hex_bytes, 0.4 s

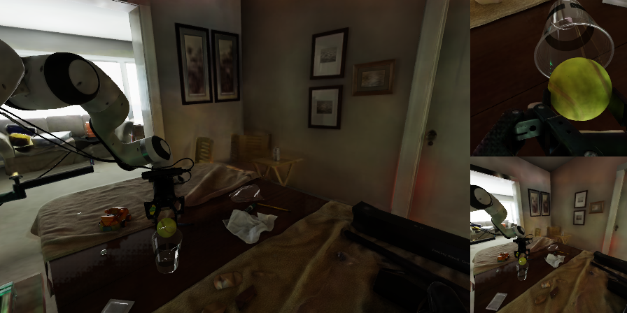R -241 429 695, 22 66 -72, -96 4 -27, 62. Camera 487, 0 26 97, 100 2 0

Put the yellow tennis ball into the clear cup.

8048058007FB7F77F2BF7
